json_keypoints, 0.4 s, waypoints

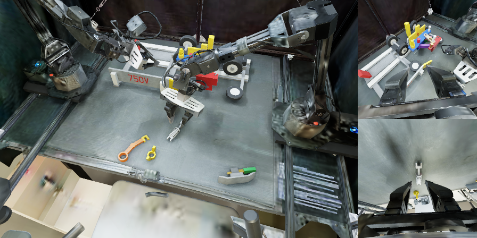R -118 -32 50, -24 9 -97, -35 -94 0, 36. L 50 96 181, 58 -59 -57, -71 -71 0, 45. Camera -563 -161 708, 57 15 -81, 25 -97 -1
{"right": {"points": [-89.5, -42.3, 165.7, -107.9, -5.7, 49.4, -127.6, -58.2, 49.6]}, "left": {"points": [-20.0, 165.9, 249.1, 26.6, 72.9, 181.2, 72.6, 118.6, 181.0]}}

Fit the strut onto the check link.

{"right": {"points": [-93.9, -45.8, 128.7, -110.5, -9.9, 11.8, -130.9, -63.3, 12.3]}, "left": {"points": [-19.8, 166.1, 249.1, 26.9, 73.1, 181.1, 72.8, 118.8, 181.0]}}
